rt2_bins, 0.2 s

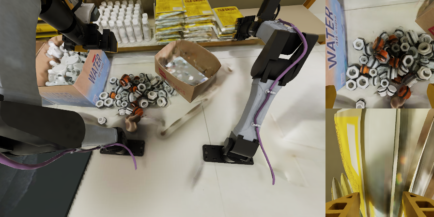R 666 -330 71, 86 17 -47, -46 -9 -88, 40. L 282 277 221, 46 1 -89, 0 -100 -1, 93. Camera -70 14 482, 45 8 -89, 7 -100 -5

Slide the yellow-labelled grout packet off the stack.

0 133 129 128 128 127 128 159 128 128 128 128 128 128 0
